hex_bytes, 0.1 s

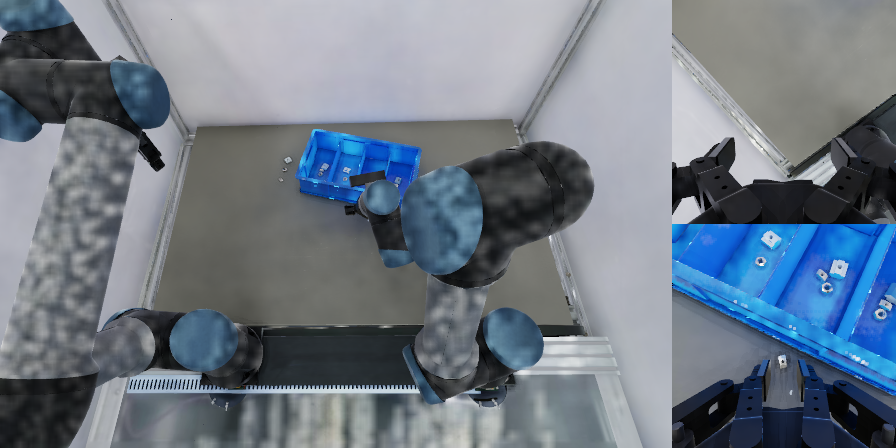R 51 924 554, -8 90 43, 98 0 19, 26. L -396 552 465, 2 100 1, 77 -1 -64, 85. Camera 967, -3 88 48, 100 4 0

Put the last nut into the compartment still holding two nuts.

7F57FD8478037F6804B12800800800800800800005
